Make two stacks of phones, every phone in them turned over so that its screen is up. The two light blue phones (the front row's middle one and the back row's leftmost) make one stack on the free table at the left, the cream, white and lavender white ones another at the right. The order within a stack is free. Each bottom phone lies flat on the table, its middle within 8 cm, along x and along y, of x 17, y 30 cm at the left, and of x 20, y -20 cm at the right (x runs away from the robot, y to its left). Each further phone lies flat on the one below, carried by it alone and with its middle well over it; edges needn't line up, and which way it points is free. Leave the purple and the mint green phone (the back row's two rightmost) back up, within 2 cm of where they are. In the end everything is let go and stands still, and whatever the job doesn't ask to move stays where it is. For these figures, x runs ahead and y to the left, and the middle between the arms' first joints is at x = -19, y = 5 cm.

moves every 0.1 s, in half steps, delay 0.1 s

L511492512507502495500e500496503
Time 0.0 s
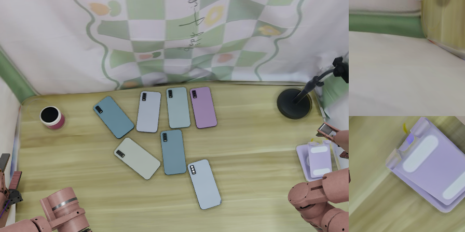C569 R611725315503596529573518434081e578697272 L386720302498535594498594465082e444690253

L549464548522512479500e504486511
L590424582542524462500e509474520
L623380599556534450500e513462529
L644336595565544442500e516452531
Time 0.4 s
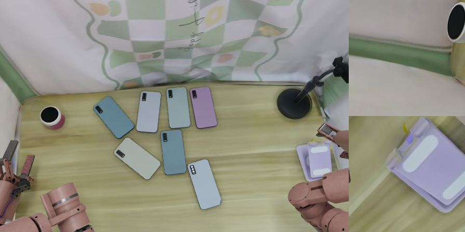C569 R611725315503596529573518434081e578697272 L403705317518506598519598491082e445686257

L653300572574556439500e516446531
L651282533575564440500e513444531
L636284492570568446500e516440528
L611302459564566457500e512442523
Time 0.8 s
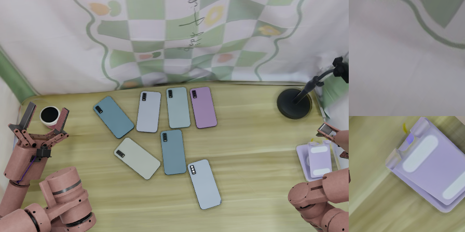C569 R611725315503596529573518434081e578697272 L434660325546443568563575520082e447675263

L584336442555558468500e510448519
L556382445542546477500e508460512
L532432464526528488500e505478507
L514474486509512495500e503490503
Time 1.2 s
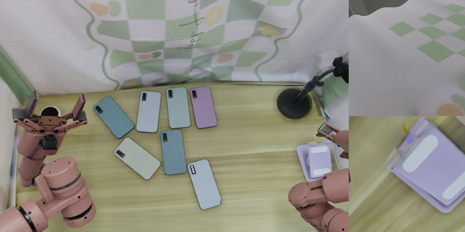C569 R611725315503596529573518434081e578697272 L446635315550419529581556517082e449667266

L504494495
L503496497
L504496498
L504496498
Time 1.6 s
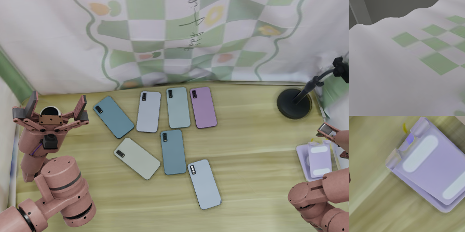C569 R611725315503596529573518434081e578697272 L447634315550418528582555516082e449666266

L504496498
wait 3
L500500500e500502500
L497500503e497504500
L494498508499502502500e496508502
L493496512497504500500e494512501
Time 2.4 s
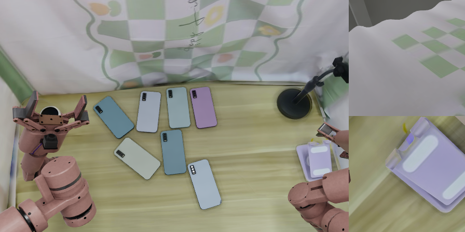C569 R611725315503596529573518434081e578697272 L447633315551418527582555514082e449667266

L491494514498506499500e493514499
L489492517498508499500e490518500
L488490518498508499500e490522500
L489488520497510497500e488524498
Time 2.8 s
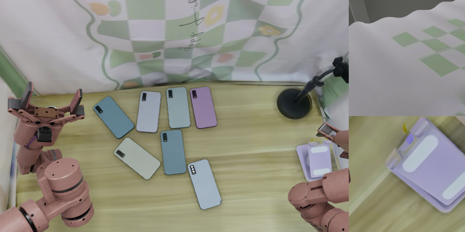C569 R611725315503596529573518434081e578697272 L444632319551418526583555509082e447671266

L488484521497514497500e486524499
L488482521495516496500e484528500
L489480522494518495500e484528497
L492476522494522495500e483530499
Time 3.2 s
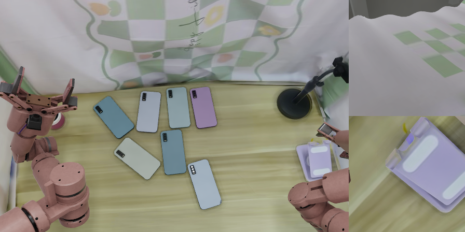C569 R611725315503596529573518434081e578697272 L441627324551417523586552496082e444676266

L496474520492524494500e481530498
L501474521489528491500e483530496
L505474522488532490500e480530496
L511474522486536489500e480530496
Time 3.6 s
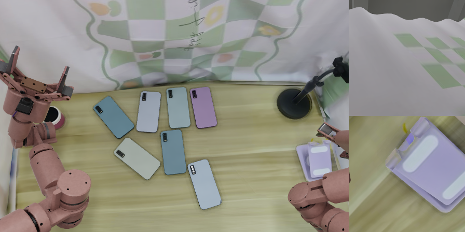C569 R611725315503596529573518434081e578697272 L441621329549415519586544474082e439683265

L515476523485540487500e478532495
L522480523482542488500e478530495
L534482525478546489500e481528492
L541488529473548488500e481528492
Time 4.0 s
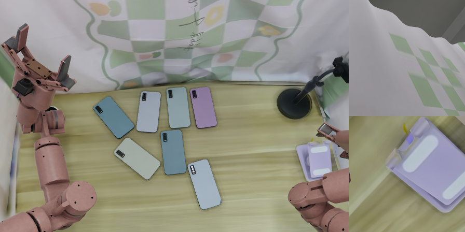C569 R611725315503596529573518434081e578697272 L445616335546413516575529441082e435689264

L548492529472550487500e481526492
L561502530468552489500e481526492
L571510530465554489500e484524492
L580520529464556491500e482522493
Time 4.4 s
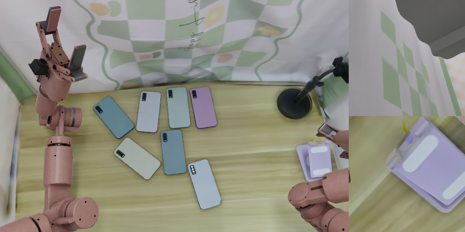C569 R611725315503596529573518434081e578697272 L455615341545413519551508415082e431694263

L589530527459556493500e484522492
L596540525457554493500e487522487
L607548518455552494500e489520488
L610558510456550497500e489518488
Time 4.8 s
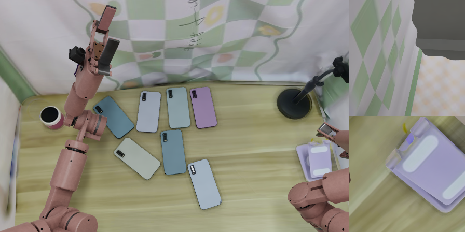C569 R611725315503596529573518434081e578697272 L477624348550418528506471405082e428699260

L615568501454550499500e492516488
L618576496453548500500e493516486
L618580486453544500500e495516488
L614584475455542502500e496514486
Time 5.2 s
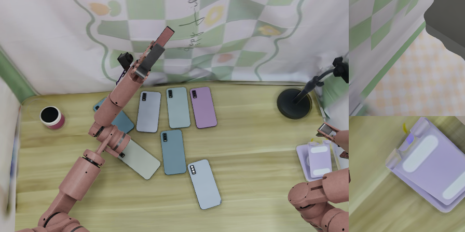C569 R611725315503596529573518434081e578697272 L503639348561429536473439425082e427703258

L609588465458540504500e497512487
L601588462459534505500e497512487
L594584458461532507500e497512487
L585580453464528506500e499510489
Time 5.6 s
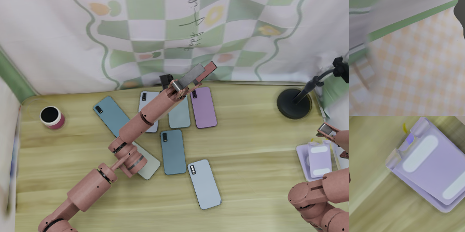C569 R611725315503596529573518434081e578697272 L525658340573444538459419459082e426705255

L572574453469524506500e499510489
L562566453472522506500e500508490
L551556459476516507500e499506492
L538544466483512504500e499504494
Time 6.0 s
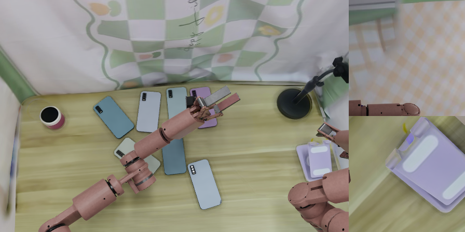C569 R611725315503596529573518434081e578697272 L539673331582456537459410484082e426707253

L526530475487510503500e501502496
L517518486493506502500e500502497
L507506495e500500500
hold
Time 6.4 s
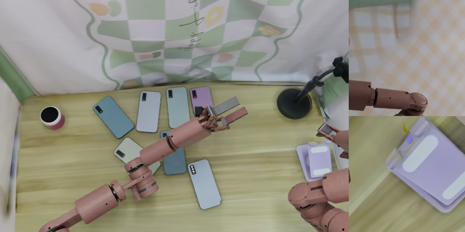C569 R611725315503596529573518434081e578697272 L543677328584459535459409491082e426707252

hold
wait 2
L496502505497498500500e498502496
L485506524494492501500e495504496
L471512548492488501500e493506496
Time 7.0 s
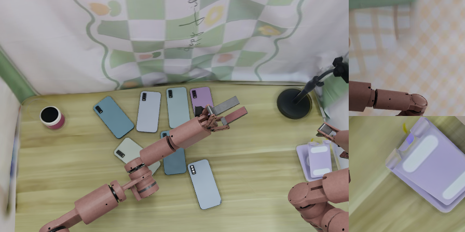C569 R611725315503596529573518434081e578697272 L542678330583460538460409492082e425708252

L455518567487484503500e488508495
L441526581485478506500e482512493
L429536584479476506500e478514489
L420544582476478507500e476516488
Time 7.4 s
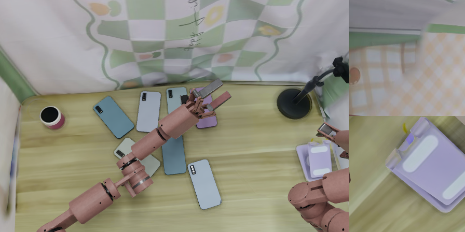C569 R611725315503596529573518434081e578697272 L530683347577469555464407497082e422710251

L415550575474480507500e475514490
L414556564471484507500e472516487
L416556545471490507500e469516487
L423556527472494508500e469516485
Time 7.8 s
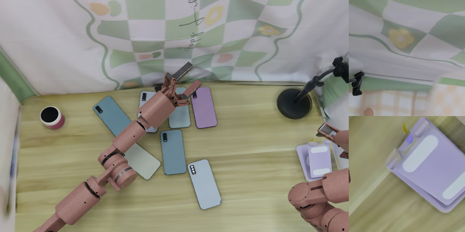C569 R611725315503596529573518434081e578697272 L511696361571487569469406514082e416713248

L435548504474500507500e471514482
L447538482478508505500e470514480
L458526463482514506500e468514482
L466512446485518503500e468512482
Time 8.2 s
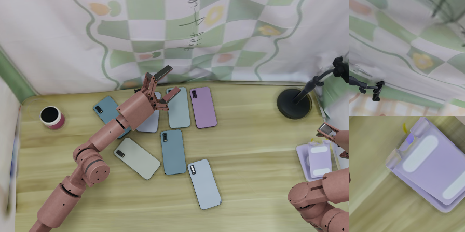C569 R611725315503596529573518434081e578697272 L499704358575503566476408532082e409716244

L476500431490522502500e468512482
L484490422495524503500e470510483
L487482415500526503500e471508484
L489476413503528503500e474506484
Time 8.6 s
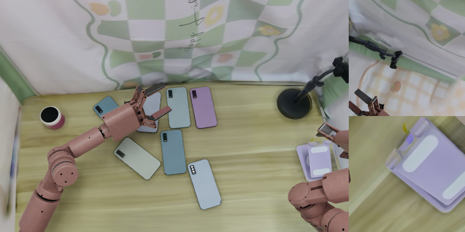C569 R611725315503596529573518434081e578697272 L496702340586508550485409539082e403718241

L490474414504526501500e479504488
L491474426507522501500e480504486
L494480435507518501500e485504490
L492486452504512501500e489502491
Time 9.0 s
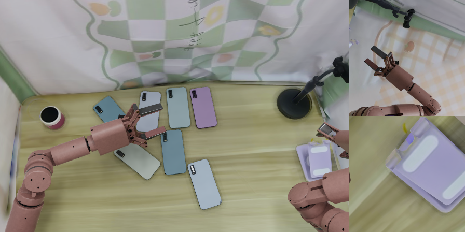C569 R611725315503596529573518434081e578697272 L494697323594507535493407537082e399719239

L496492471502508501500e494502498
L499498492e497500500
hold
hold
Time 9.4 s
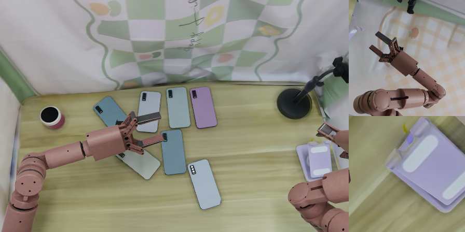C569 R611725315503596529573518434081e578697272 L494696320595507531495407537082e397719238

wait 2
R496500502e498500499
R485500506500496500500e495502496
R471500510498492499500e492502494
R457498514500490497500e489504488
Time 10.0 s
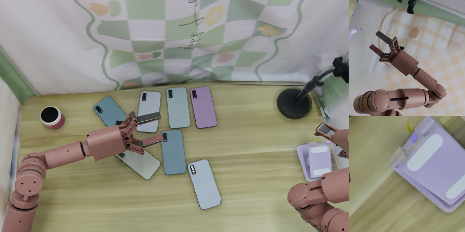C569 R608724316503596529575517436081e576697272 L494696320595507531495407537082e397719238

R442498517500486497500e484504484
R430500515498482496500e483504483
R421502511499480494500e484506479
R415504505499480494500e483508476
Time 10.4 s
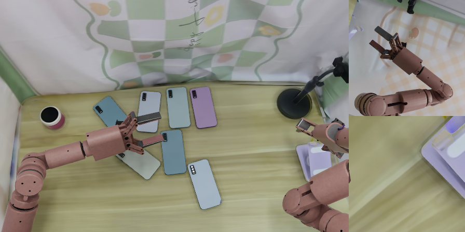C569 R593724319502596529582515445081e573698268 L494696320595507531495407537082e397719238

R409504500498480493500e482506478
R407506494498478493500e483504476
R408508486498478493500e485506475
R411508479499480492500e488506474
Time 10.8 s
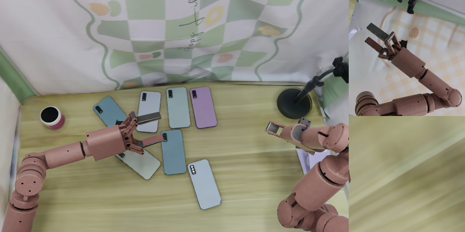C569 R573725318502596528591510459081e570700263 L494696320595507531495407537082e397719238

R418508474502480491500e489508475
R425510472501482493500e491506477
R434510469501484493500e492504481
R446508471501486493500e494504482
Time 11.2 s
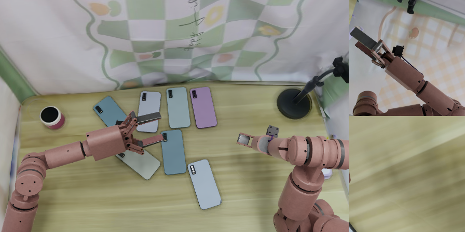C569 R556727312504595530596505471081e568701258 L494696320595507531495407537082e397719238

R458508476502488494500e496504486
R468506482503492497500e499504489
R482504488e499502494
R495502496e498500499
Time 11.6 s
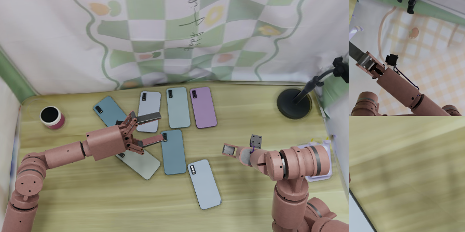C569 R549728309505595531597502477081e567702255 L494696320595507531495407537082e397719238

hold
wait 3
R483498504503492500500e500498503
R440498513510474498500e508496509
R396504510514454499500e514496517
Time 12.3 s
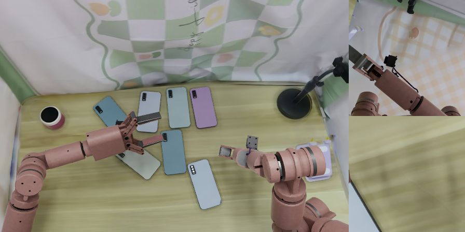C569 R543729310503594534599502486081e568702256 L494696320595507531495407537082e397719238

R373516491513444497500e519494521
R379530468508448496500e519492524
R406538457503456497500e518494520
R448530465498472496500e513496513
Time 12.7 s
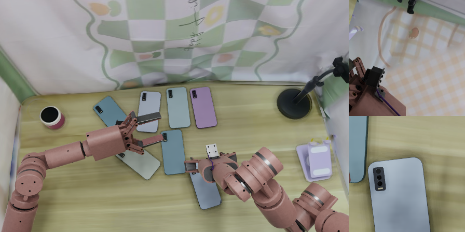C569 R517734304489592539597501525081e571701259 L494696320595507531495407537082e397719238

R485512487498492499500e503498505
hold
hold
hold
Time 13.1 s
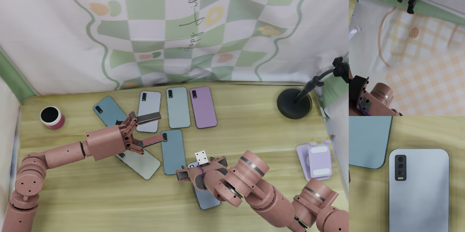C569 R515736302488592538596500529081e573701260 L494696320595507531495407537082e397719238

hold
R505508491
R510518485
R516536477
R521548468
R520550470
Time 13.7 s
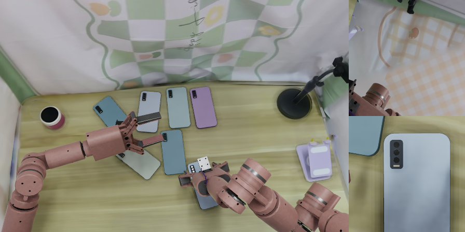C569 R518743298488592538596501529081e577705257 L494696320595507531495407537082e397719238

R515546479
R510538485
R506532489
R504524495
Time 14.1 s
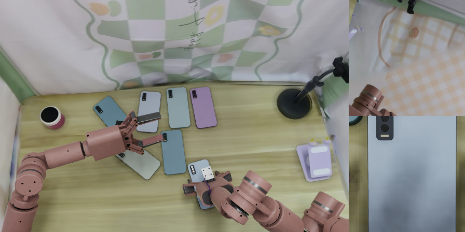C569 R520751294488592538596501529081e582709252 L494696320595507531495407537082e397719238

R503518497
R501510498
R501506498
R500502500501498498474
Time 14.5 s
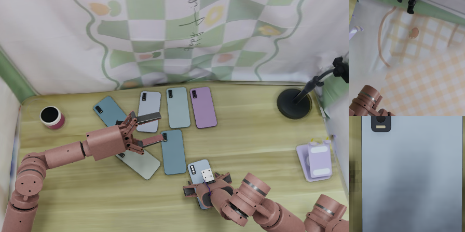C569 R520753294488592538596501529081e584710251 L494696320595507531495407537082e397719238

R500500500500498500474
R500500500500500500482
R500500500500500500486
R500500500500500500486
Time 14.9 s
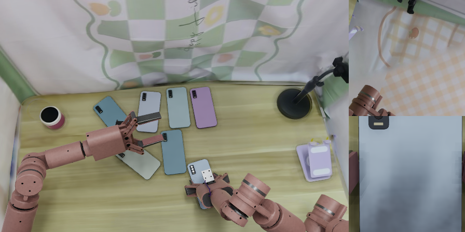C569 R521753294488592538595500530070e584710251 L494696320595507531495407537082e397719238

R502500501500500500486
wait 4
R500496500
R500492500
R500476503499504504490
R499460507499506507490
R496440520498514524490 L502506501
R497424532495522540490 L504510501
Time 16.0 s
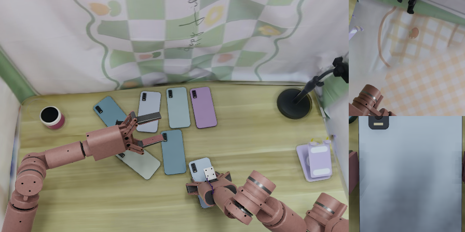C569 R520744296481591537597510524070e584710252 L494697320595507531495407537082e397719238

R503428541493526546490 L503512503
R500434544493528549490 L503512503
R500442544492532551490 L503512503
R500448544492532551490 L503512503
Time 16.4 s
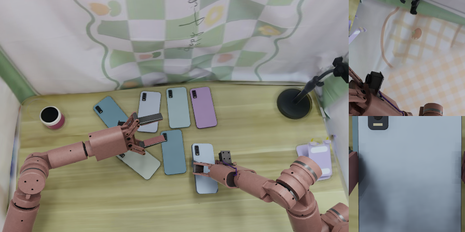C569 R520730305457581539589546502070e587713249 L495700320595507531495407536082e397719237

R502454545492530551490 L504514501
R500458544491530552490 L503514503
R501462542491530552490 L503512503
R499462546492530551490 L505512504
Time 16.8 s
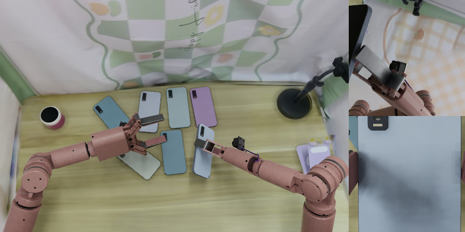C569 R519719315437562548561577481070e588717238 L495702321595507531495407536082e397719237

R496464543492530551490 L505512504
R493466543491528552490e482506436 L504512501
R489470542492526548490e474498443 L503512503
R487474541493526543490 L503512503
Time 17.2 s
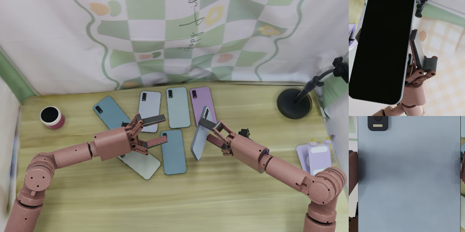C569 R518711326430538560522592468070e584718226 L496705321595508531495407537082e397719237

R484486529493518531490 L502508501
R482498516494508516490 L502504501
R490498510499502507490
hold
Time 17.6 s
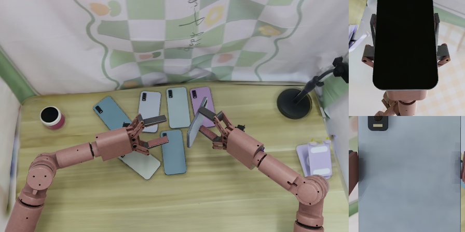C569 R515709330430529565505593463070e579717220 L497706322595508531496407537082e397719237

hold
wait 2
L509500502
L519502505
L536502509
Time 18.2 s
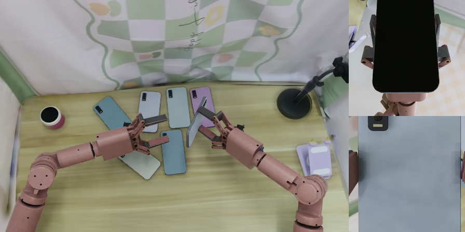C569 R515709330430529565505593463070e579717220 L498707322595508531495407537082e399719237

L549500509
L549496504
L544496500
L535496498
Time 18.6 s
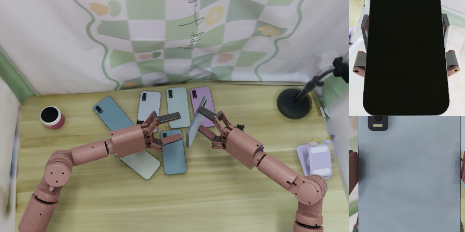C569 R515709330430529565505593463070e579717220 L507707324595508531495407536082e405718239

L529496496
L522496495e499500504
L517496496e491500508
L509498495
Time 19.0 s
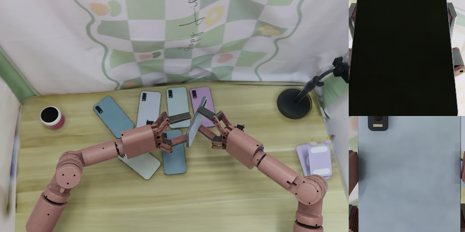C569 R515709330430529565505593463070e579717220 L514706323595507531495407537082e408718240

L504500498
L503500500501500498473
L501500498501500498473
L500502500499500502481
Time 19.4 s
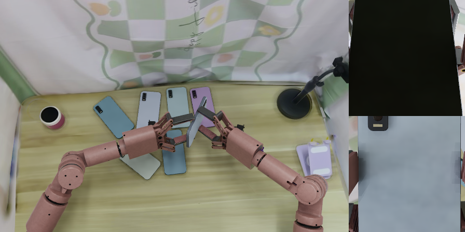C569 R515709331430529565504593463070e579717220 L514706323595507531495407536070e407718240

L500500500500500500486
L500500500501500498486
L500500500500500500486
hold
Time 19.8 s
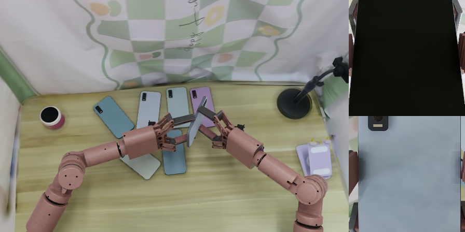C569 R515709331430529565504593463070e579717220 L514706323595507531495407536070e407718240

hold
hold
hold
R498500499500500500514
R500500500500500500512
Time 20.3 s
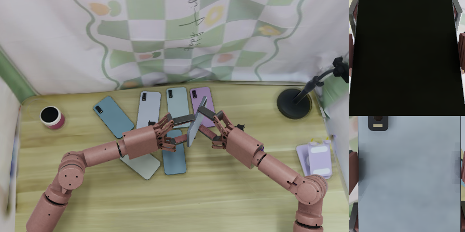C569 R515709330430529565505593463071e579717220 L514706323595507531495407536070e407718240

R500498500500500500510
hold
hold
hold
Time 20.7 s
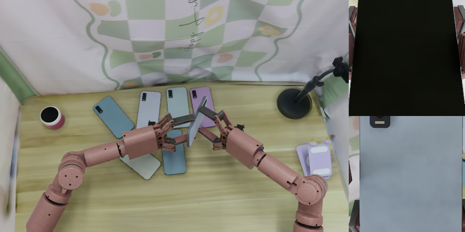C569 R515709330430529565505593463079e579717220 L514706323595507531495407536070e407718240

hold
R504500498 L497502500
R509498495 L496502502
R520492488 L492502504
R531488481 L487504503503502503490
R546474478 L489514501517512511490e456494541
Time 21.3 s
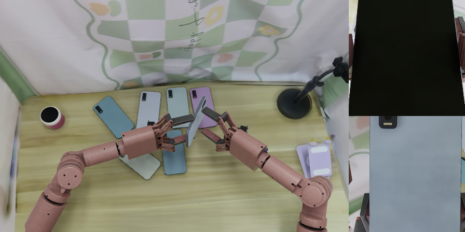C569 R518707328430529565505593464079e582718220 L513707323595507530496407536070e404717243

R559462476501498498500 L491520498530520517490e442488561
R548458485 L501524493539524522490
R534458497501496498500 L513526487544526526490
R520458504 L519526487544526526490
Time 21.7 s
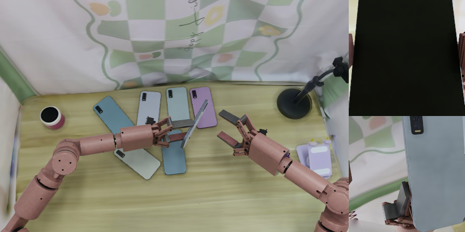C569 R528698324428529563506593463079e588719225 L513712321597517517516401507070e397714255

R514460511504498498500 L524526483545528524490
R504460511503496500500 L527524483545528524490
R501460514503496500500 L530524483544528526490
R499462517503496500500 L532526483545528527490
